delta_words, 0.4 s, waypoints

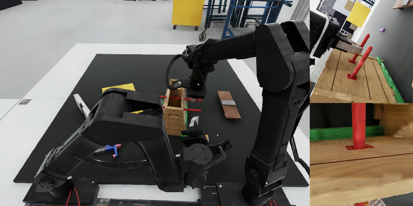R 167 460 569, 2 97 25, 15 -25 96, 7. L 158 444 382, 29 0 96, 49 86 -15, 90. Camera 563, 0 65 76, 100 0 0

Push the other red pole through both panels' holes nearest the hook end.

R left 7 up 2 tipnear 1 cw 1 tipright 1 close 2 L right 0 open 1
